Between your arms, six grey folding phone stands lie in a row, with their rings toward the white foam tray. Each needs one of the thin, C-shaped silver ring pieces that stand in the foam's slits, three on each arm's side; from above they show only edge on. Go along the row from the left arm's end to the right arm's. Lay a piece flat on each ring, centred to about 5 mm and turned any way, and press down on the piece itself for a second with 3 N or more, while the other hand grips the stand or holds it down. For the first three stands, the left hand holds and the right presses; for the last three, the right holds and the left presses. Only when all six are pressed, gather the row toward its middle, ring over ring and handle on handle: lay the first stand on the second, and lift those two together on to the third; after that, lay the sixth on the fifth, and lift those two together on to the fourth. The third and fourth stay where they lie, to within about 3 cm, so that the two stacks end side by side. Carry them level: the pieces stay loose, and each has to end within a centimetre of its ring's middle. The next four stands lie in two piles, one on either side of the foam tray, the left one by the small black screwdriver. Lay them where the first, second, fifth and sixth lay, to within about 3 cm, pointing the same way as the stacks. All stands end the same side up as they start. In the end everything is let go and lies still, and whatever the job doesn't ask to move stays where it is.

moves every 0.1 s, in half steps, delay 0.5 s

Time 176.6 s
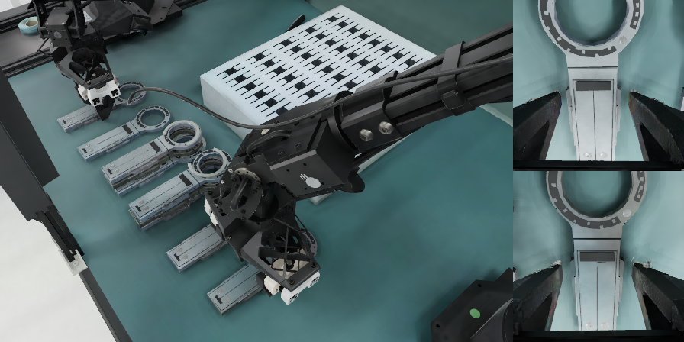C550 R499629317498600508561508421049 L428629393502600500563499423048

R499478502 L501478498
R499458502 L501458498
R496442502 L501442496
R507426495 L498424503
R520416488 L492414514
R536404477 L488402531
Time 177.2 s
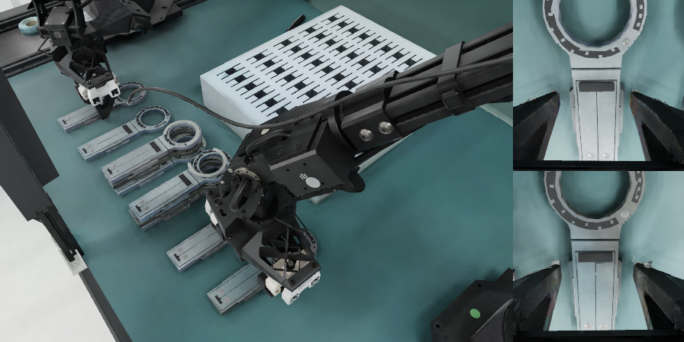C550 R500629317499600508561507421050 L428628394502600502563500423049

R548396469 L483394545
R548414469 L484408543
R542434472 L486426537
R528466481 L491456521
R514486488 L495478506
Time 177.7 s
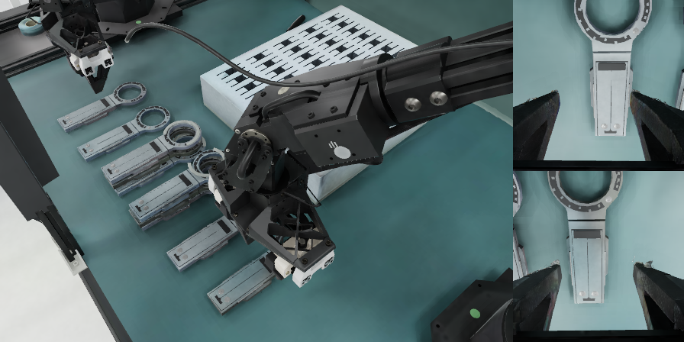C550 R502615315499600508561507421050 L428615398502600502564500423049

R505498494 L497488495
R504502495 L499492492
R502504497 L499492492
R502504497 L499492492
R502504497 L499492492
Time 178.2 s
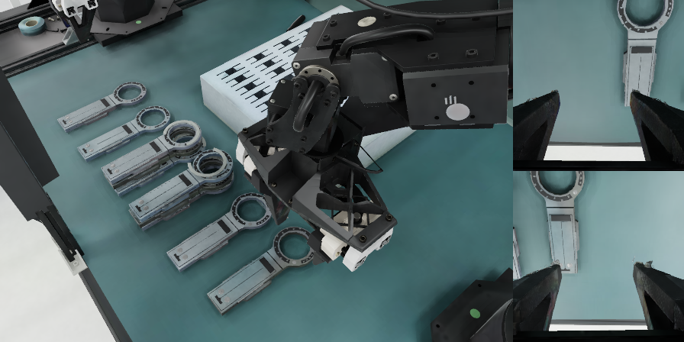C550 R510599311497600509561509421050 L425600407502600501563500423049

R502504497 L500494490
R502504497 L499496494
R501504498 L498498496
hold
hold
hold
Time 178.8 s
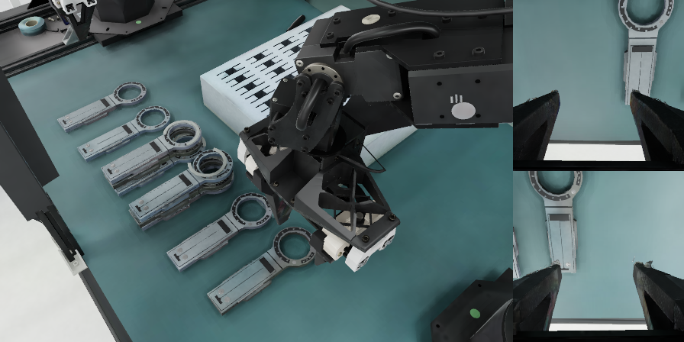C550 R510599310497600508561508421050 L425599407502600501563499423049

hold
R493504515500496497465
R484506530498494496465
R463510567498488496478
R445512599495484496500
R432514625497476498500
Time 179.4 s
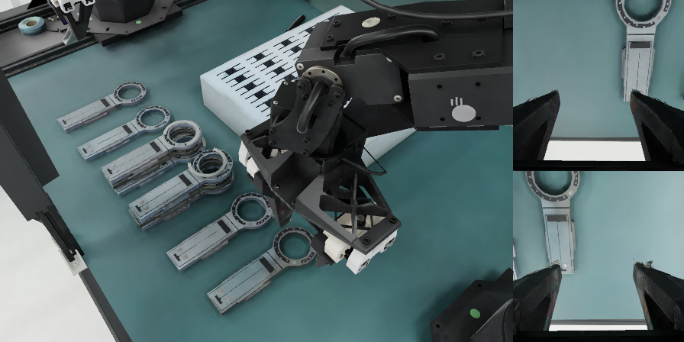C550 R511599310498600508561508421050 L425598407502600500563499423049

R427514638499472502500
R423510643501468506500
R422508645504464508500
R435508625505468509500
R446508605507474511500
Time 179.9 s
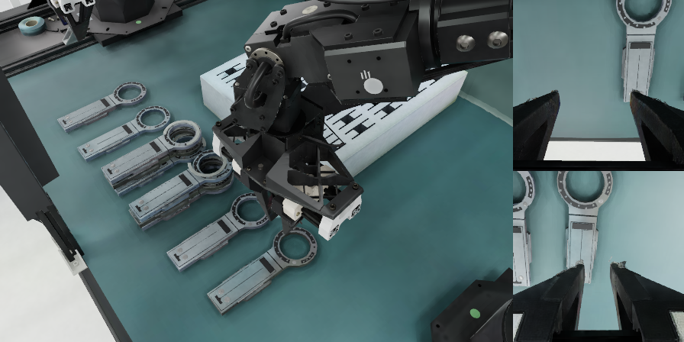C550 R504603321502600505570502429016 L425599407502600501563499423049

R464502571507484508500
R477498546505492507500
R486492527505498507500
R492484519505500507500
R494482518505500507500
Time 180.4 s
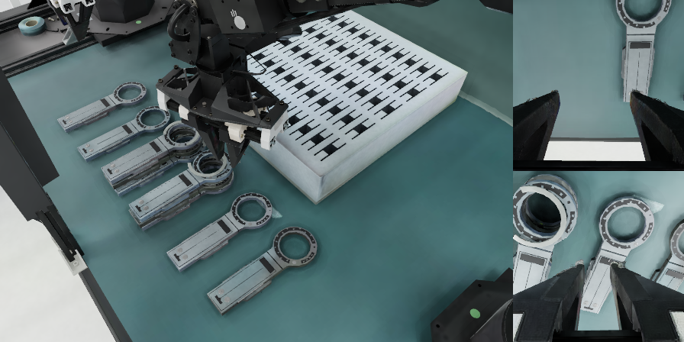C550 R489608347499600504587503450016 L425599406502600501563499423049

R496482518503500505500
R496482518505500504500
R496482518505502504500
R499484514
R499490507
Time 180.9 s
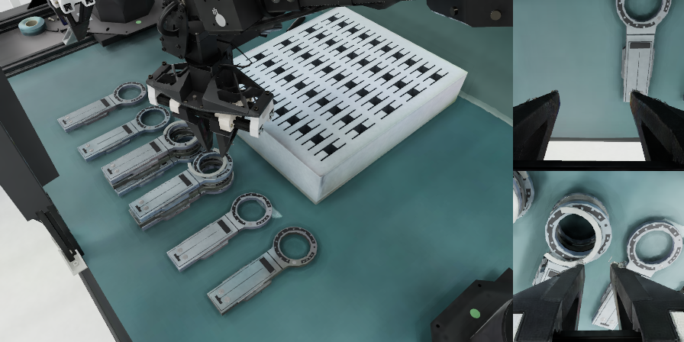C550 R485611353498600505589504455016 L425599406502600501563499423049

R499492504
R499492502
R500492500
R500492500
R498496499
